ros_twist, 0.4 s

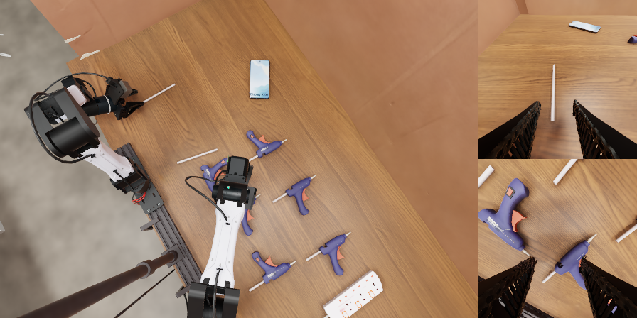R 258 50 79, 9 6 -99, 69 -72 2, 62. L 136 516 66, 84 0 -55, 2 -100 2, 45. Camera 218 -18 999, 11 17 -98, 85 -52 1

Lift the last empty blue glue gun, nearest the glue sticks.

right_twist: {linear: {x: -0.040, y: 0.048, z: 0.005}, angular: {x: -0.09, y: 0.07, z: 0.71}}
right_gripper: {position: 0.062}
left_twist: {linear: {x: 0.000, y: 0.000, z: 0.000}, angular: {x: 0.00, y: 0.00, z: 0.00}}
left_gripper: {position: 0.044}
